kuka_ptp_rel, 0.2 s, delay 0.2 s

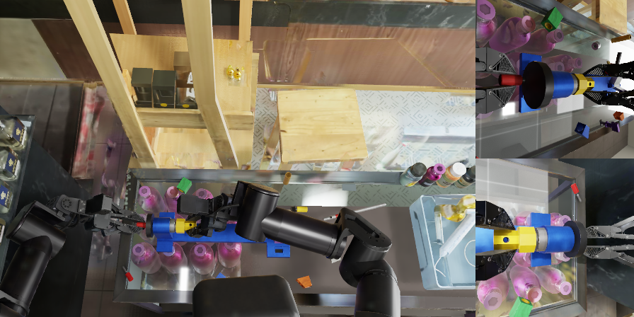R joints -52 -18 75 -102 -22 61 33, 358 130 92, -1 51 -86, 100 0 -1, 28. L joints -13 56 -28 -75 13 -15 -71, 364 291 63, 0 -70 -71, -100 -1 1, 17. Camera 52 12 1342, 39 -1 -92, 2 -100 2

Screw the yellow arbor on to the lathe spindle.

R: GRIP(0.0)
L: PTP_REL {A1 -0.53, A2 -0.17, A3 -0.05, A4 0.29, A5 -0.02, A6 0.13, A7 -0.37}
L: GRIP(0.0)
